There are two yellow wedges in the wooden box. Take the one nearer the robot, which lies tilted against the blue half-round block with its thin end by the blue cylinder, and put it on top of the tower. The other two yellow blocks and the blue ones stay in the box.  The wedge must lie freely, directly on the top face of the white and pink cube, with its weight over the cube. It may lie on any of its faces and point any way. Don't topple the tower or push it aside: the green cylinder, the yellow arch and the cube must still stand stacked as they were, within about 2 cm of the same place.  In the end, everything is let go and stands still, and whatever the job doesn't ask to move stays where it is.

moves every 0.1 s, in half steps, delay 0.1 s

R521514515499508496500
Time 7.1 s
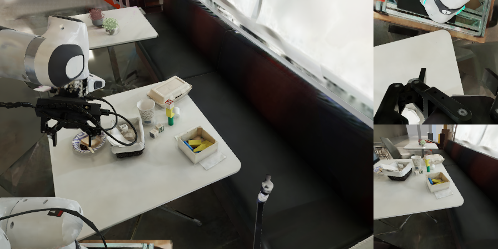C545 R417641365482595475404477483088e414570264

R541526529500518492500
R562540542500526485500
R577548549499532483500
R581550550497534482500
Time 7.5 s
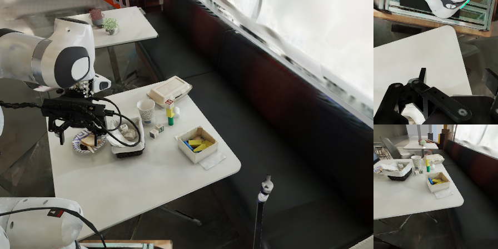C545 R421644369483596478402480490088e414569267

R564538536496526486500
R564536536496526484500
R569536542497528482500
R579538549498532480500
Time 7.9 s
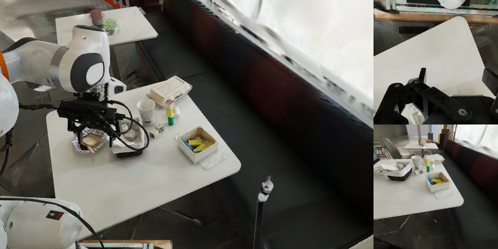C545 R430651375486597479401487503088e412564274

R565528539498524485500
R569528540498526485500
R573530543496528484500
R581534550497532482500
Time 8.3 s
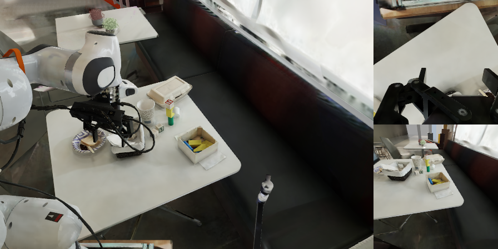C545 R437656380490598480401492514088e412562281

R567526540496524484500
R571530541496524484460
R574532544497528482460
R583536551498532480460
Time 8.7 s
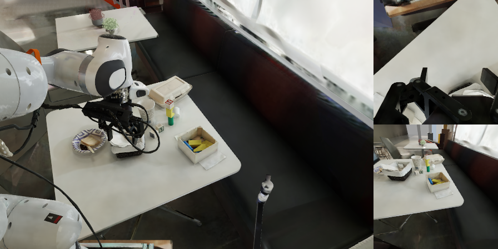C545 R446662387494598481404499528079e412559291

R567528540496524484467
R571530541496524484477
R574534544497528482488
R585538549498532480500
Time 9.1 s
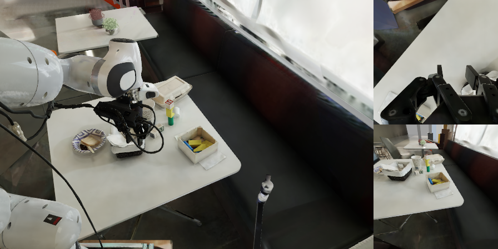C545 R455667393498598482409506540042e413557301

R570530538496524484500
R571532541496524484500
R574534546497528482500
R583538551498530480500
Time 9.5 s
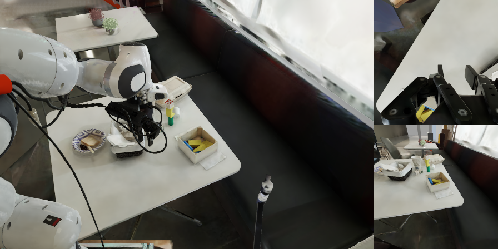C545 R463673398502598481415512551041e415557312

R567528540496524484500
R571532541496524484500
R576534544497528482500
R583540549498532480500
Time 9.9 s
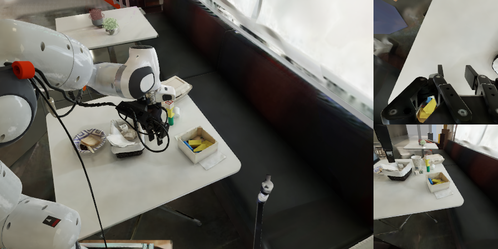C545 R472678404506598481423517562041e418559323

R589546552498532480500
R590550555496534480500
R588550554496532480500
R587550556496528480500
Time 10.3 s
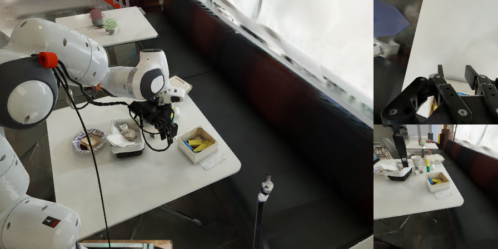C545 R480684410510597479434522572041e421561333

R589550557497524482500
R589550557496522484500
R574538544497516489500
R572540545499516489500
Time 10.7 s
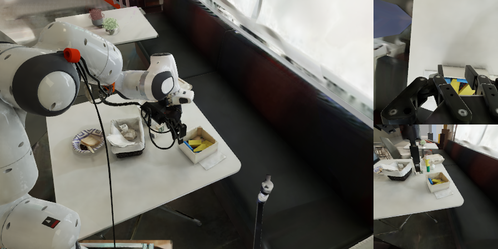C545 R491692417514596477445527579041e424567346

R566540545501518490500
R562540544500518492500
R556536542500516494500
R546530535502514494500
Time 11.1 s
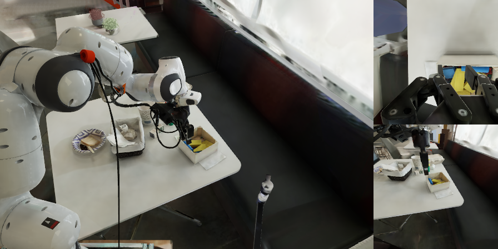C545 R499698422518595475452531582041e427573355

R539524531501512496500
R534518527501510496500
R528514523501510496500
R525512520501510498500
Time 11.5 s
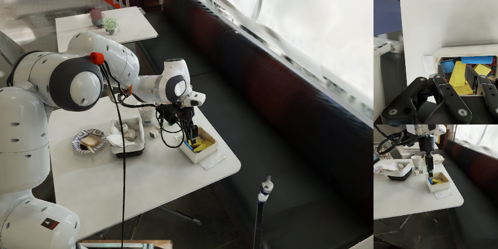C545 R505702426519595474457532584041e430579361

R524512518501508498500
R523512515501508498500
R521510515501508498500
R517508512501508498500
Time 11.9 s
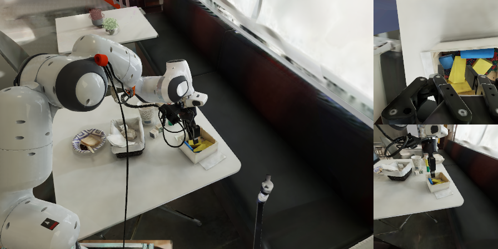C545 R507704428520594473459533585041e431582363

R514504510502508501500
R510502507502506501500
R509500505
R507498504
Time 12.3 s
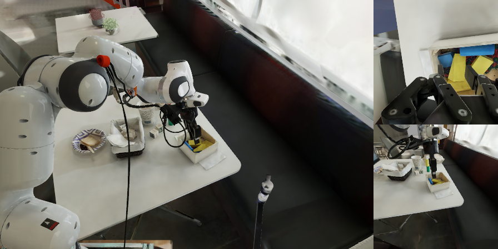C545 R509705429520594473460533586041e431583364

R507498504
R507498504
R505500504
hold
hold
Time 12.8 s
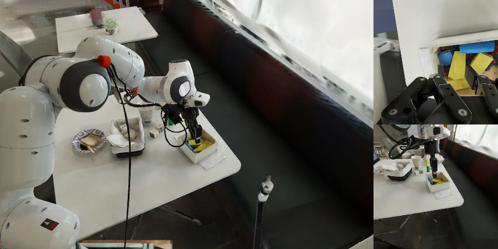C545 R510705430520594474462532587041e432583365

hold
R496498499
R496498499
R496498499
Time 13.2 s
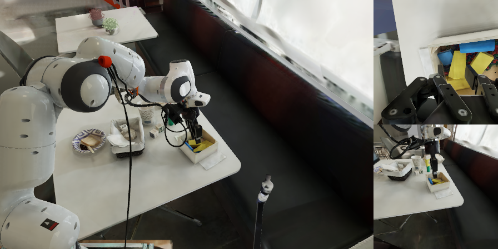C545 R510705430520594474462532587041e432584365

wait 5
R506520495500502500500
R512542493
R514562494
R515574498
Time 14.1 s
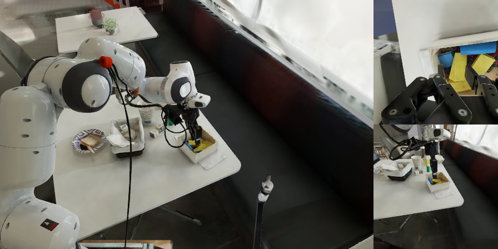C545 R510707429519594473463533587041e432584365

R513568506
R512556510
R509542511
R510532514
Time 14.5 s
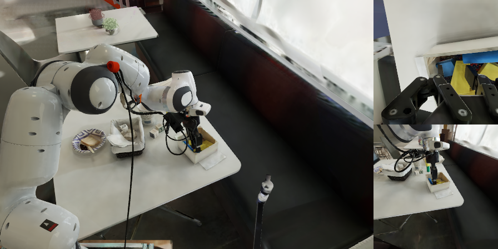C545 R510717428518594471463534587041e434589369

R509520511
R509512511
R509508511
R509506511
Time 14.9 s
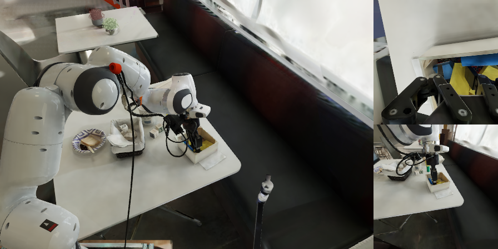C545 R510719428518594471463534587041e435590370

R510506509
R508506507
R504510507
R501510509
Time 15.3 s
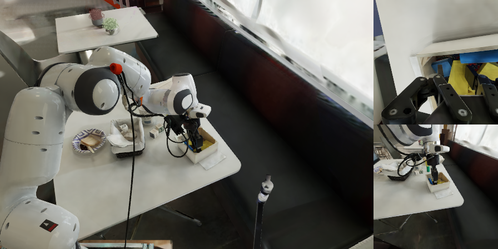C545 R511720429519594473463532587041e435591370

R503510511
R507508512
R515506513
R517504512
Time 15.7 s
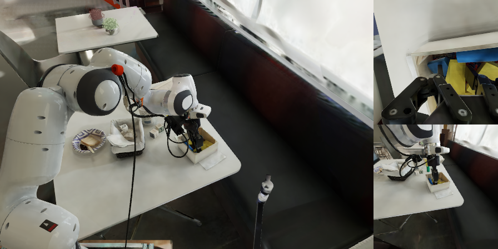C545 R512721430519594473463532587041e435592371

R516502509
R515500507
R513500506
R511498504
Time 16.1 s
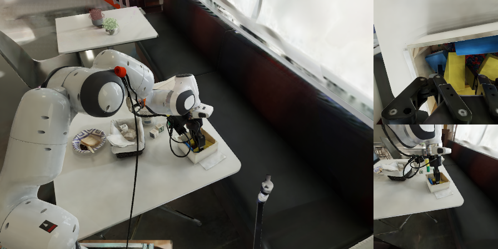C545 R515722432520595474464532588041e437594372

R510498503
R510498501
R506498500494498505500
R501496498494498505500
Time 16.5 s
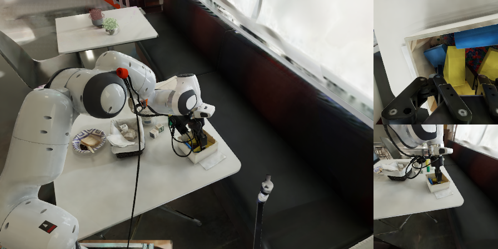C545 R516722433521595475464531588041e437596372

R499496498494498505500
R497496497494496505500
R495496494496496505500
R495496494497496503500
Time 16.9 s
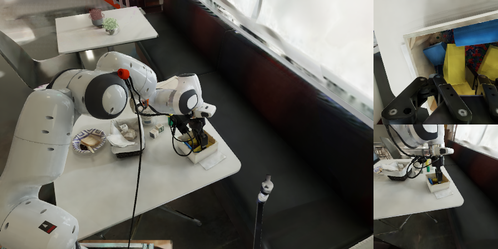C545 R517722433520595474465532588041e438597373

R497496495
R497496495
R497496497
R499496498
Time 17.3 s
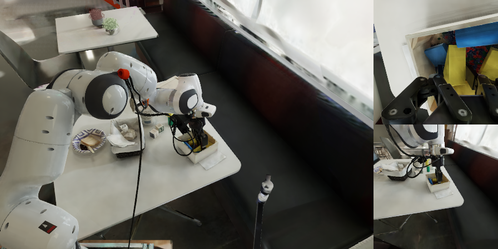C545 R517722433519594473463532587041e438597373

R499496498
R498496499
R498496499
R499496498
R499496498
R499496498
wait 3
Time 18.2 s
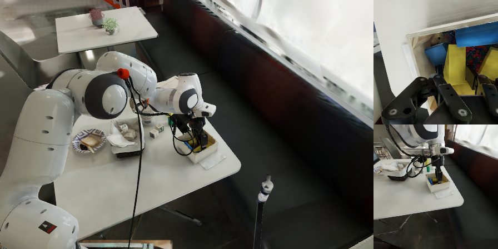C545 R517722433519594473463532587041e438597372

hold
hold
R499500498498500499460
R499500498500500500460
R500500500500500500463
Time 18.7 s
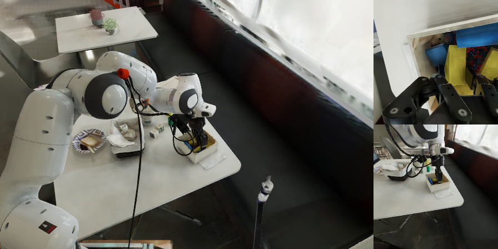C545 R517722433519594473463532587035e438596372

R500500500500500500467
R500500500500500500467
R500500500500500500467
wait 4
R500488500
R500476500
R500444500
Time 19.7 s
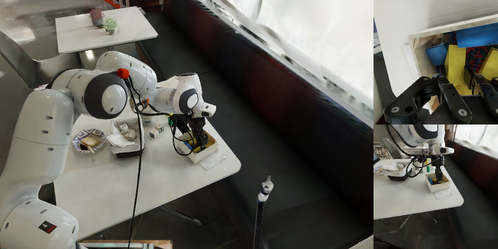C545 R517721433519594473463532587033e438596372

R498416501
R488386513508500502490
R476366524513500504490
R462358534523500507490
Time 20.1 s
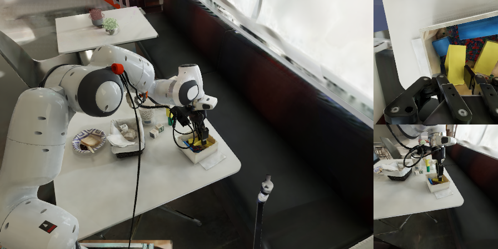C545 R517710434519595475463530588033e436590369

R454358540529498509490
R440370553532498510490
R430384564534498511490
R428414570533500508490
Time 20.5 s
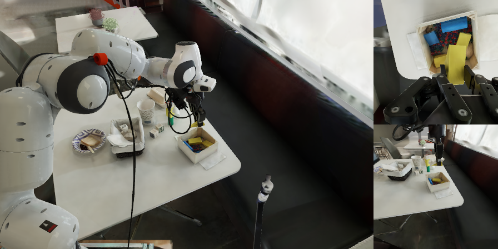C545 R511688442515598489462516591033e432580360

R432440571533500508490
R438460573532500506490
R459480552524500503490
R460486555522500503490
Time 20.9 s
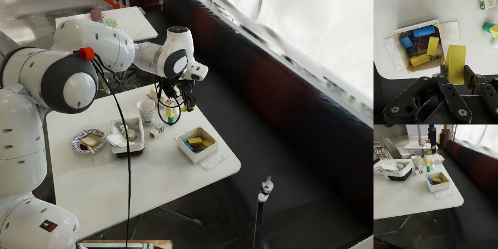C545 R501677451510599504462500593033e429574355

R458488562524500503490
R450486575526500504490
R461490559520500502490
R461488559520500502490
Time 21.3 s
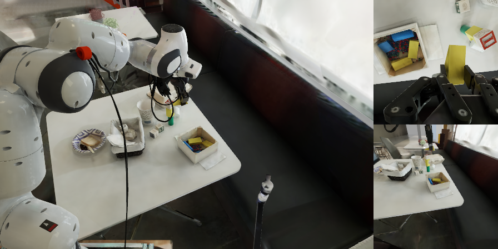C545 R494675460507599514462489592033e428573354

R463488558522500503490
R463488560522500503490
R467490553520500502490
R474492542516500501490
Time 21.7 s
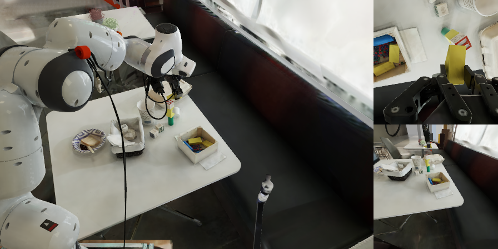C545 R487673469504597525463478590033e427573354

R481494536513500500490
R486494531511500499490
R489494530511500499490
R490494526511502499490
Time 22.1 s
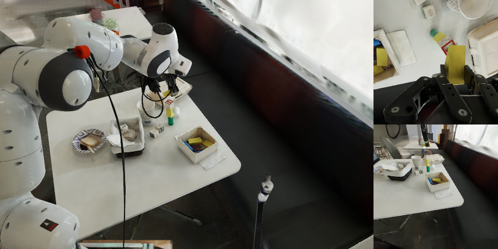C545 R483672473503596529463474589033e426573354

R490496524511500499490
R490498524509500499490
R490496524509500499490
R494496521509500499490
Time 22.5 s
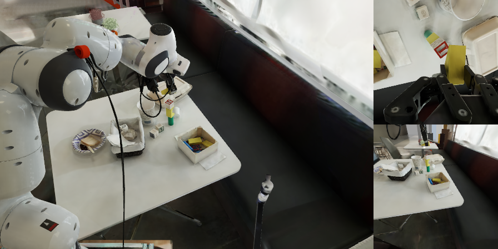C545 R481672476503594533463470588033e426573355

R499498516507502498490
R502500513
R503500509
R503500509
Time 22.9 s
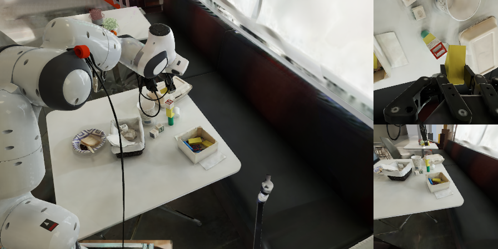C545 R480671477503594534463469588033e425573355

R503498509
R501500509
R500500506
R501502504
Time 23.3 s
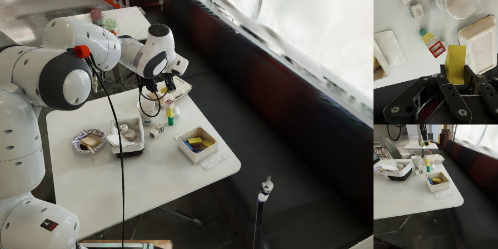C545 R480671478504593536463468587033e425573355

hold
hold
hold
hold
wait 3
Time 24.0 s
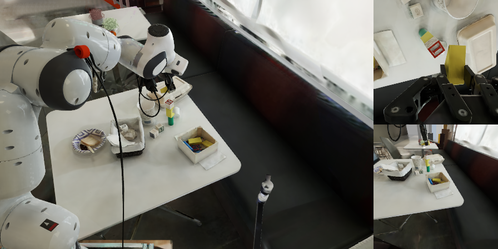C545 R480671478504593536463468587033e425573355

hold
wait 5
R499522498496508501490
R496542493494514500490
R496542493494514498490
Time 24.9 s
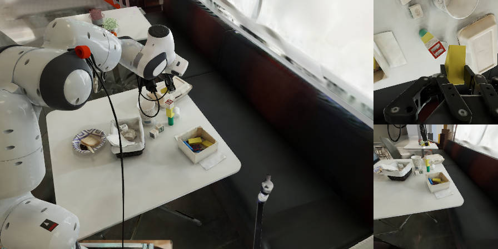C545 R480672478504593536465468588033e426573355

R496548493495510496490
R497544491495508496490
R499540489494506494490
R501530490495506494490
